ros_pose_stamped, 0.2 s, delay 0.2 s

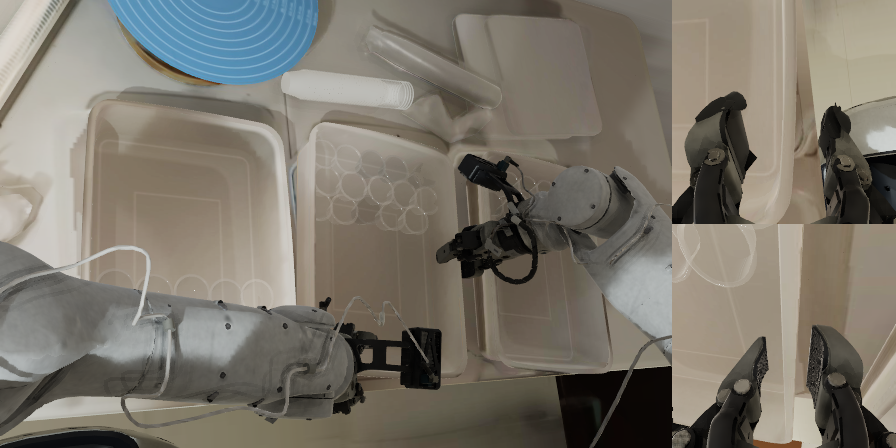R 343 -484 49, -2 18 -98, -14 -97 -17, 30. L 199 -291 56, -3 -71 -70, -98 15 -11, 51. Camera 165 199 851, 24 -51 -83, -15 -86 49
right_pose: {position: {x: 0.3429, y: -0.4842, z: 0.0490}, orientation: {x: -0.994, y: 0.071, z: 0.015, w: 0.087}}
right_gripper: {position: 0.0297}
left_pose: {position: {x: 0.1989, y: -0.2914, z: 0.0556}, orientation: {x: 0.586, y: -0.712, z: 0.289, w: 0.257}}
left_gripper: {position: 0.0513}

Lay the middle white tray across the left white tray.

right_pose: {position: {x: 0.3436, y: -0.4832, z: 0.0369}, orientation: {x: -0.994, y: 0.076, z: 0.012, w: 0.083}}
right_gripper: {position: 0.0000}
left_pose: {position: {x: 0.1992, y: -0.2946, z: 0.0431}, orientation: {x: 0.591, y: -0.709, z: 0.284, w: 0.261}}
left_gripper: {position: 0.0089}
